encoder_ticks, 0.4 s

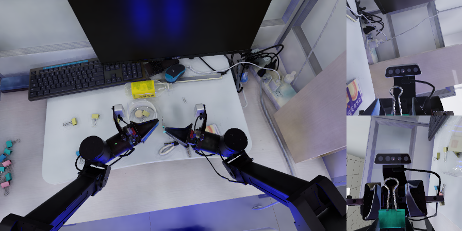R joints 23 104 45 65 -43 84, 370 -17 199, 39 92 6, 15 0 -99, 24. L joints -22 107 51 61 44 -84, 400 19 206, 41 -91 6, -16 -1 99, 32. Camera 151 -3 814, 40 -5 -92, -13 -99 0
2312,3234,2555,2789,1554,3008,24,1793,3261,2633,2741,2550,1089,32

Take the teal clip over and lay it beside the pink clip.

2312,3234,2555,2789,1554,3008,17,1782,3274,2663,2719,2538,1092,32
